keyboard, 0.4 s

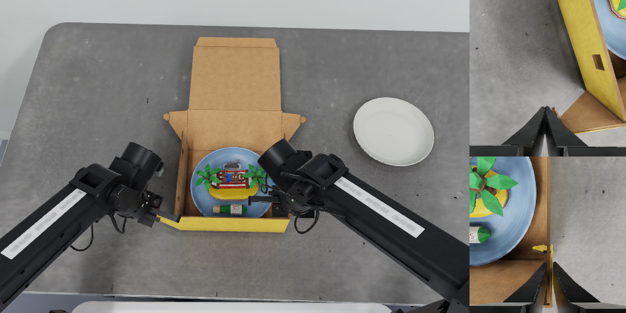R 113 752 258, -2 98 17, 100 2 -2, 5. L -177 764 254, 7 98 18, 93 0 -36, 0. Camera 848, 0 89 45, 100 0 0

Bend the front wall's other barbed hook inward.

R> x5 L> a6 r1 s10
